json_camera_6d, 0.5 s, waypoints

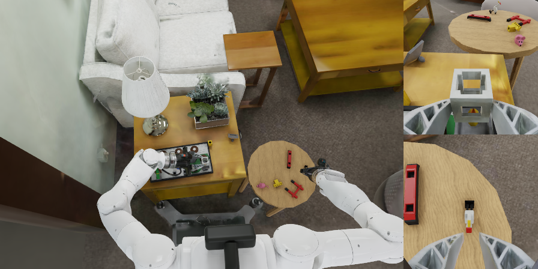R 554 196 1376, 12 -2 99, 96 24 -11, 23. L -1 140 1385, 86 8 51, 16 90 -40, 34. Camera 1433, -1 -40 -92
{"right": {"position": [0.554, 0.196, 1.376], "rotation": [0.240, -0.970, -0.047, 0.964, 0.244, -0.108], "gripper": 0.023}, "left": {"position": [-0.001, 0.140, 1.385], "rotation": [0.491, -0.426, -0.760, 0.159, 0.902, -0.402], "gripper": 0.034}}

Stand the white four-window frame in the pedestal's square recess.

{"right": {"position": [0.555, 0.197, 1.377], "rotation": [0.240, -0.970, -0.046, 0.964, 0.244, -0.107], "gripper": 0.022}, "left": {"position": [-0.001, 0.146, 1.393], "rotation": [0.489, -0.421, -0.764, 0.164, 0.905, -0.394], "gripper": 0.023}}
